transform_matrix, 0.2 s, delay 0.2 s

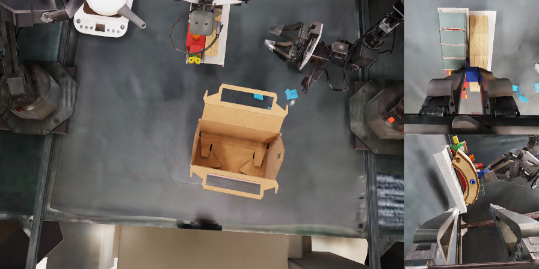R 170 -140 110, 20 98 0, 19 -4 98, 47. L 198 22 158, 1 -2 -100, -5 -100 2, 17. Camera -259 20 928, 20 0 -98, 6 -100 1
right matrix: -0.962 0.188 0.198 0.170 0.195 -0.037 0.980 -0.140 0.192 0.981 -0.001 0.110; gripper: 0.047
left matrix: 0.999 -0.048 0.007 0.198 -0.048 -0.999 -0.023 0.022 0.008 0.023 -1.000 0.158; gripper: 0.017

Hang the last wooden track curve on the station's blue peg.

right matrix: -0.828 0.499 0.255 0.156 0.248 -0.082 0.965 -0.140 0.503 0.863 -0.056 0.097
left matrix: 0.968 0.250 -0.010 0.211 0.249 -0.968 -0.026 0.025 -0.016 0.023 -1.000 0.149; gripper: 0.000
